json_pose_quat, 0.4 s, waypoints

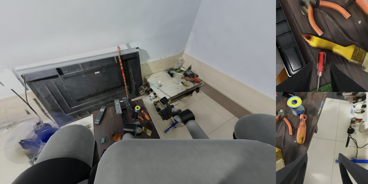R 470 -126 129, 53 36 -77, 58 -82 1, 53. L 376 78 47, 43 -5 -90, -10 -99 1, 30. Base. Camera 63 59 755, 70 0 -71, 0 -100 1
{"right": {"position": [0.470, -0.126, 0.129], "rotation": [0.097, -0.895, -0.285, -0.328], "gripper": 0.053}, "left": {"position": [0.376, 0.078, 0.047], "rotation": [0.015, 0.974, -0.050, 0.220], "gripper": 0.030}, "base": [0.000, 0.000, 0.000]}

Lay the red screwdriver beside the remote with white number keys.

{"right": {"position": [0.461, -0.134, 0.128], "rotation": [0.097, -0.896, -0.285, -0.326]}, "left": {"rotation": [0.016, 0.974, -0.050, 0.220]}}
